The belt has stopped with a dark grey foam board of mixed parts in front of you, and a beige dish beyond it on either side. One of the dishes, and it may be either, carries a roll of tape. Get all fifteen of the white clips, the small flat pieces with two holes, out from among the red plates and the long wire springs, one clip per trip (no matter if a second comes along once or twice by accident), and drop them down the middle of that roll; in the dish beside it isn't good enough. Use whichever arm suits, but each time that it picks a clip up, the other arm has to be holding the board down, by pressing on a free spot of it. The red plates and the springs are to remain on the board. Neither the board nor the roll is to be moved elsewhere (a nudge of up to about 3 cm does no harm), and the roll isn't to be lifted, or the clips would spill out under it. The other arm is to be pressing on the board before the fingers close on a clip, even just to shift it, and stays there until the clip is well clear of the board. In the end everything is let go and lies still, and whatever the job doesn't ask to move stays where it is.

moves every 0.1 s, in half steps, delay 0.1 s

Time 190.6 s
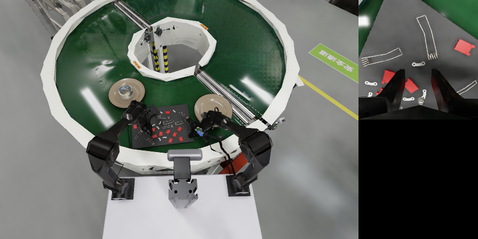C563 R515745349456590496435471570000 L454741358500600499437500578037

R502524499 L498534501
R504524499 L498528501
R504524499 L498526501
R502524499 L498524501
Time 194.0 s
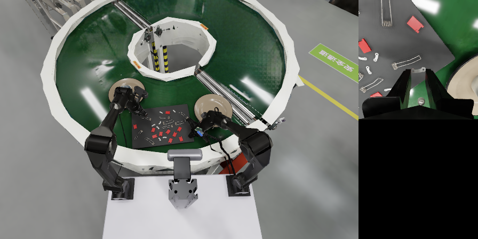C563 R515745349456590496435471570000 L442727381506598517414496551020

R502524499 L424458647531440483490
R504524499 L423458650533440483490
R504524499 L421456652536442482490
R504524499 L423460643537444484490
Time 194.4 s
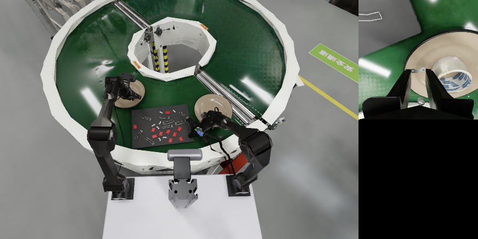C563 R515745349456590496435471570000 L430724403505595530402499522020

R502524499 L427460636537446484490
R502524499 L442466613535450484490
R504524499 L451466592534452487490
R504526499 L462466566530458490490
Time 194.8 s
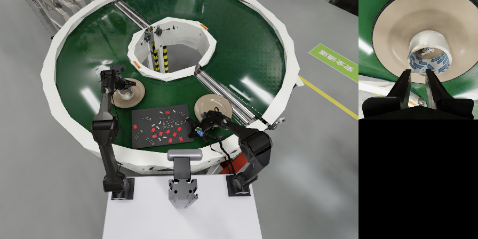C563 R515745349456590496435471570000 L420725421503591541400506494020

R504526499 L469462554531462492490
R504526499 L474452540528476496514
R502524499 L480448532525486501512
R504524499 L493448512517490502516
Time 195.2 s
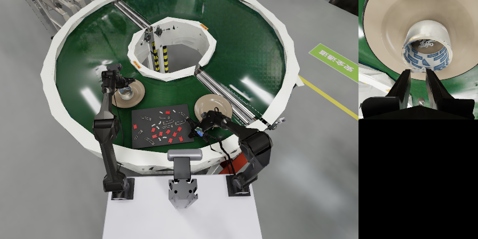C563 R515745349456590496435471570000 L418727426500589545403511477026

R504524499 L502448499511490501506
R504524499 L528452467502488499500
R504524499 L550452441498488499500
R504524499 L576462413493486498500
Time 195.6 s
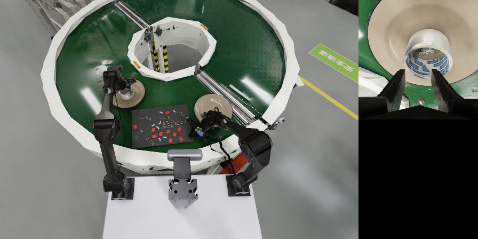C563 R515745349456590496435471570000 L421728422499592540405511472036

R504524499 L590472397491486496500
R504524499 L596488387488484495500
R504524499 L596500382486482495500
R504524499 L596512380484482496500
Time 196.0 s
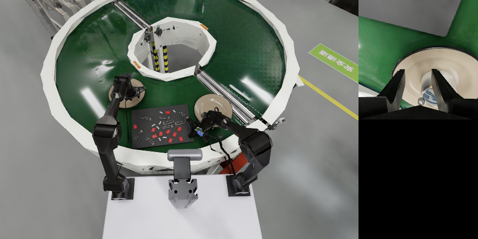C563 R515745349456590496435471570000 L437728402499596527407509465036

R504524499 L593522379482482497500
R504524499 L586532389481482497500
R504524499 L576540398481482497500
R504524499 L557540422481482497500
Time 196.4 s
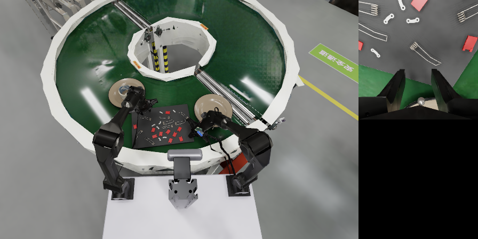C563 R515745349456590496435471570000 L454733380499599513410505456036

R504524499 L543540438482482497500
R504524499 L525528464484484496500
R504524499 L515522477486486495500
R504524499 L504514491491490498500
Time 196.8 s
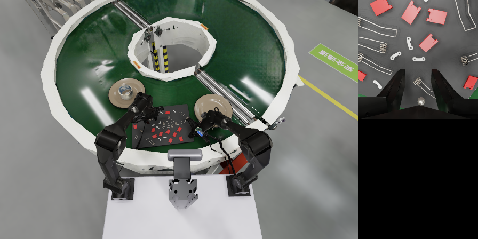C563 R515745349456590496435471570000 L461739370501600503414502449036

R504524499 L499508496496494501500
R502524499 L496504501
R502524499 L495502504
R504524499 L495502504
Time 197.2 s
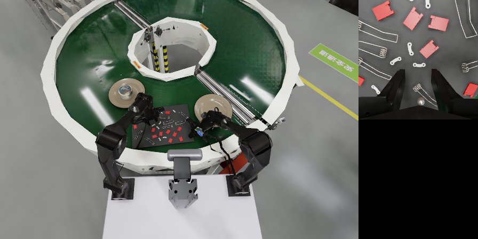C563 R515745349456590496435471570000 L462740369502600501415502447036

R504526499 L495502504
R504526499 L497502503
R504526499 L497500503
R504526499
R504524499
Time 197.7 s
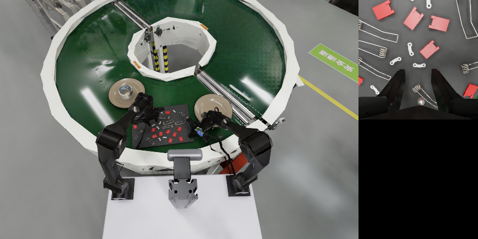C563 R515745349456590496435471570000 L462740369501600500416501446036

R504526499
R504526499
R504526499 L498516501
R504526499 L498532501
R504526499 L498536501
R504524499 L501536502
R504526499 L501530502
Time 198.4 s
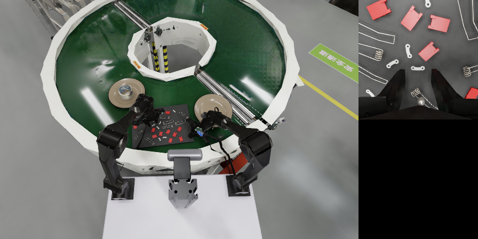C563 R515745349456590496435471570000 L461744369501600499416500446036

R504526499 L501526502
R504524499 L501524502
R504524499 L498524501
R504524499 L498522501500500500464
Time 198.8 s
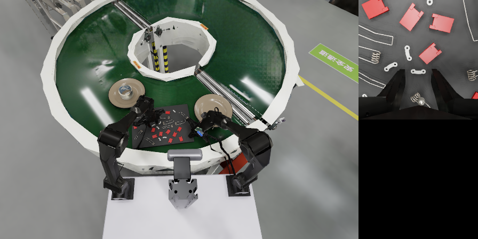C563 R515745349456590496435471570000 L461746369501600500416500446036

R504526499 L501520502500500500464
R504524499 L506520507503500497478
R504524499 L508520506503500495481
R504526499 L508520508503500497481
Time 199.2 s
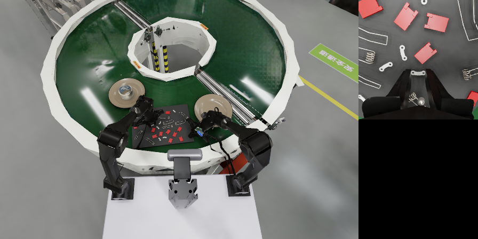C563 R515745349456590496435471570000 L460746368499600499416499446020

R504526499 L508520508503500497481
R504526499 L508480506
R504526499 L508442506505500495490
R504524499 L507448504505500495490
R504524499 L506462498
R504524499 L505482496
R504524499 L505490496
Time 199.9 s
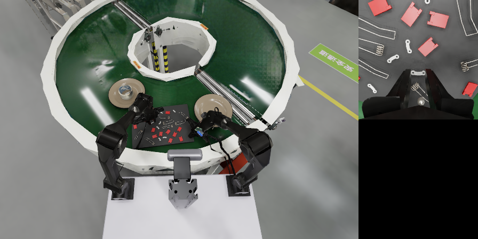C563 R515745349456590496435471570000 L461741370500600501416500445020

R504524499 L506490498
R504524499 L504492499
R504524499 L502494499
R504524499
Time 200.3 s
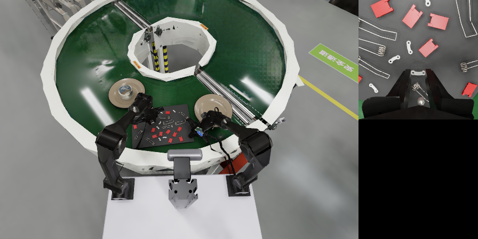C563 R515745349456590496435471570000 L461740370501600501416502445020

R504524499
R504524499
R504524499
R504524499 L492490510504496499490
R504524499 L485480521510490497490
R504524499 L464460549518482497490
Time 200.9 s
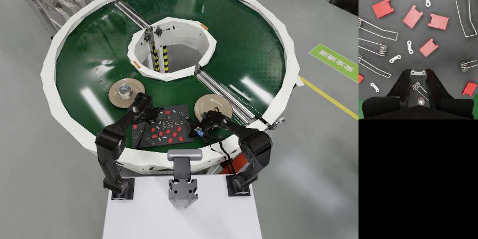C563 R515745349456590496435471570000 L461739370502600502416503445020

R504524499 L446446575524478496490
R504524499 L421438607529474494490
R504524499 L403438624532472495490
R504524499 L390446636532470495490
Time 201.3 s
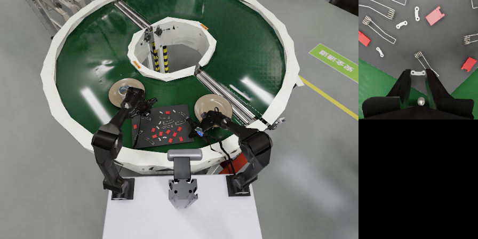C563 R515745349456590496435471570000 L452730382505599514424513436020

R504524499 L389456638532472495490
R504524499 L387466641532472495490
R504526499 L388466643532472495490
R504524499 L399470638534472495490
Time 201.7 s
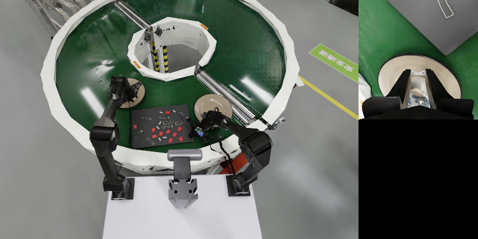C563 R515745349456590496435471570000 L433724403503596529437524426020

R504524499 L406474627534474495490
R504526499 L427482603530474496490
R504526499 L443486588528476495490
R504526499 L466484565528478495490
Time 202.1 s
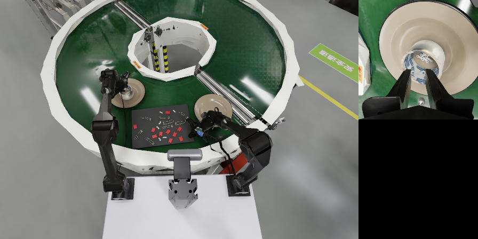C563 R515745349456590496435471570000 L418725420500592539448534421020

R504526499 L477480552528480496490
R504526499 L488470539526486497514
R504526499 L491466529521492501511
R504526499 L504460515516500504507
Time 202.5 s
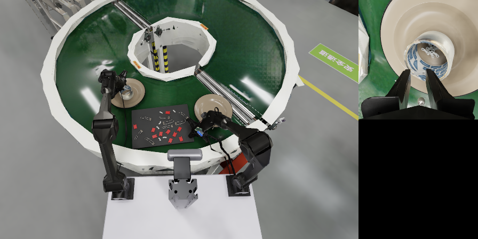C563 R515745349456590496435471570000 L416728425499590544457539419026

R504526499 L515456508512504505500
R504526499 L547458489508508508500
R504526499 L575458471505512509500
R504526499 L606464454501516510500
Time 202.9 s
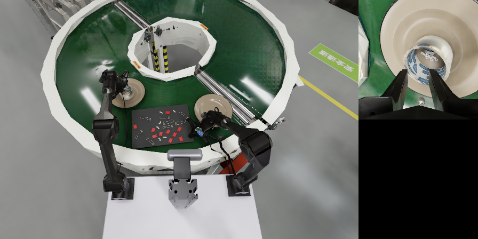C563 R515745349456590496435471570000 L419728423499591542455537419029

R504526499 L624472445499516511500
R504526499 L630486437497518511500
R504526499 L632496435494518510500
R504524499 L629506432492518510500
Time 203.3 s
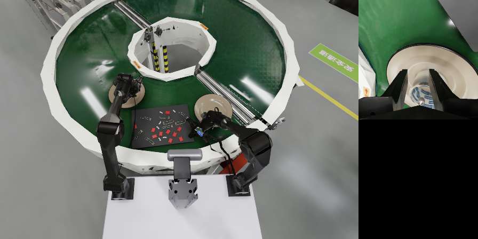C563 R515745349456590496435471570000 L440727411498594535445528422029

R504526499 L627514432492516510500
R504526499 L615522435492516510500
R504526499 L604528440492516510500
R504526499 L579528454492514510500
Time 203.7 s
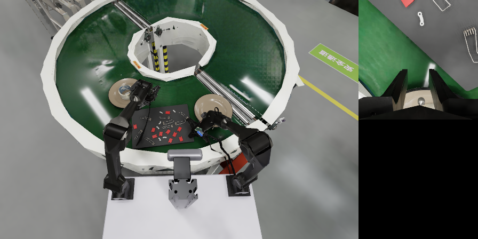C563 R515745349456590496435471570000 L461732398497596526436518426029

R504526499 L557528466495514512500
R504526499 L533524483497512511500
R504526499 L516520491496510509500
R504526499 L504512501500506508500
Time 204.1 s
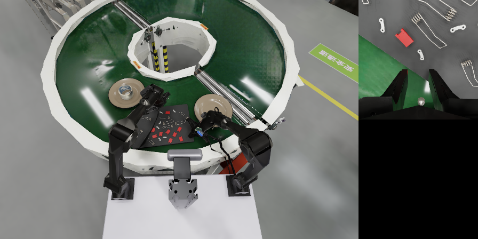C563 R515745349456590496435471570000 L471736391496598521430512430029

R504526499 L500502506504504505500
R504526499 L498496509505504505500
R504526499 L499494511505504505500
R504526499 L499494511505504505500
R504526499 L498494509505504505500
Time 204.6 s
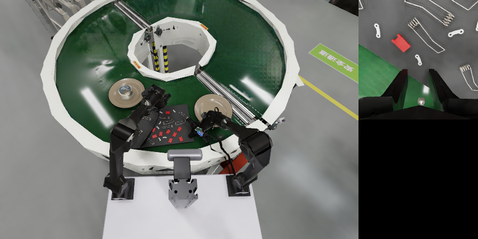C563 R515745349456590496435471570000 L471738391495598519429510430029

R504526499 L498494507505502503500
R504526499 L500496506
R504526499 L501498504
R504526499 L501498504
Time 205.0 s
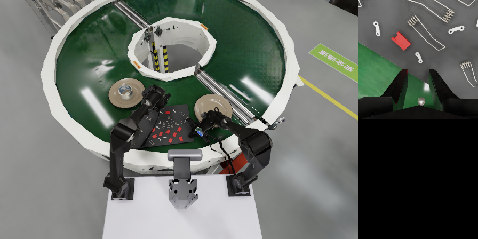C563 R515745349456590496435471570000 L471738391493598520428509432029

R504526499 L501498504
R504526499
R504526499
R504526499
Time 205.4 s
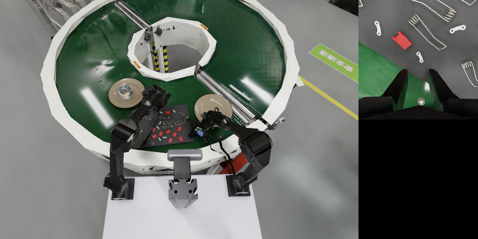C563 R515745349456590496435471570000 L471738392493598521427510432029

R504526499
R504526499 L503510497498500501500
R504526499 L506522492494500502500
R504526499 L508534492492500502500
R504526499 L508542492491500505500
R504526499 L506542492492500502500
R504526499 L503536495
R504526499 L501530498
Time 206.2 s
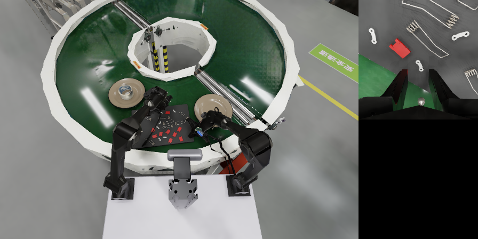C563 R515745349456590496435471570000 L472743391492598518427507432029

R504526499 L501530496
R504526499 L499532496
R504526499 L498534494
R504526499 L498528494496498501471
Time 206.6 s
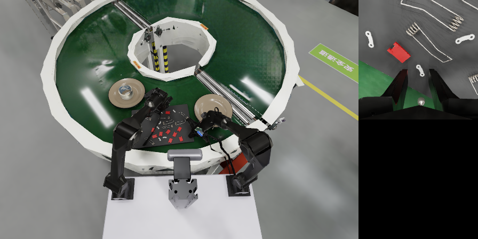C563 R515745349456590496435471570000 L473745391492598519426507433029

R504526499 L498526494496498501471
R504526499 L504524501498498499485
R504526499 L509524504
R504526499 L509524504
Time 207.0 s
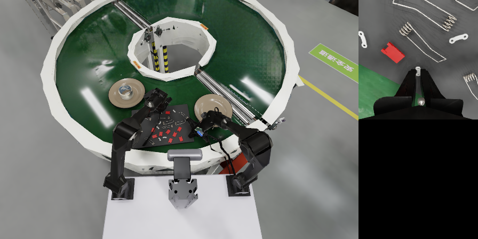C563 R515745349456590496435471570000 L471746390490598517426505432006

R504526499 L509524504
R504526499 L507482502505498495496
R504526499 L507440502509498494496
R504526499 L507446502509498494496
R504526499 L505460496505498496496
R504526499 L504480493
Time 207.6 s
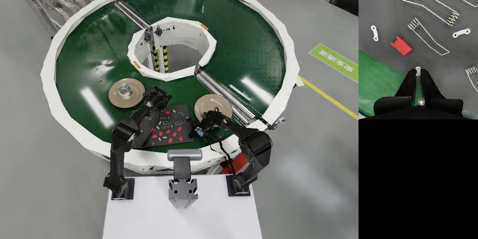C563 R515745349456590496435471570000 L472740392493597522427510433006

R504526499 L502494491
R504526499 L500496494
R504526499 L500496494
R504526499 L501496496
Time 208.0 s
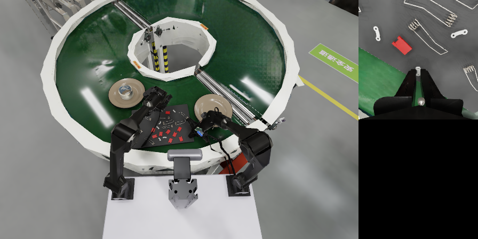C563 R515745349456590496435471570000 L472739391493597521427509433006

R504528499 L501496498
R504528499
R504526499
R504526499
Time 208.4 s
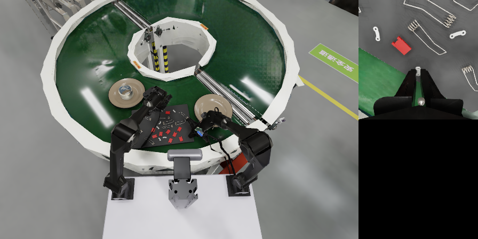C563 R515745349456590496435471570000 L472739391493597521427509432006

R504526499
R504526499
R504526499 L491490505502504499496
R504526499 L482480511504508501496
R504526499 L456466529507512502496
R504524499 L429456544509516504496
